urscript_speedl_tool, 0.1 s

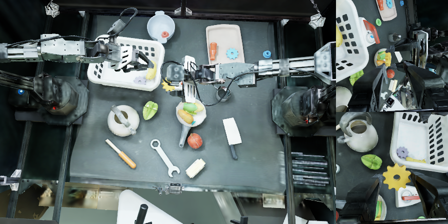R 2 840 326, -71 69 12, 1 -17 99, 51. L -68 766 357, 80 59 10, 60 -78 -20, 33. Camera 1003, 0 97 26, 100 0 0

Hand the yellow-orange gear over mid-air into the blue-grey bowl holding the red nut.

speedl(in_tool([0.017, 0.069, -0.028, -0.05, 0.20, -0.02]), a=5) # right
rq_move(101) # right
speedl(in_tool([0.000, 0.000, 0.016, 0.00, 0.00, 0.00]), a=5) # left
rq_move(119) # left
